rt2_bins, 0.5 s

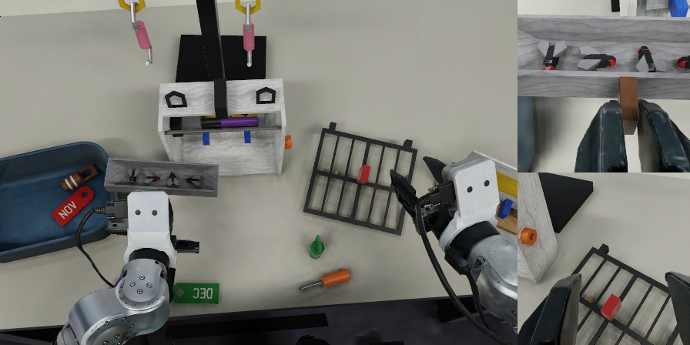R 293 -203 183, 89 29 -36, 30 -95 0, 43. L 304 128 94, 88 -2 -48, -8 -99 -10, 8. Camera 64 3 709, 41 -2 -91, -6 -100 0

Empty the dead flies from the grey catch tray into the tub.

0 128 128 128 128 128 128 116 130 171 137 131 132 123 255
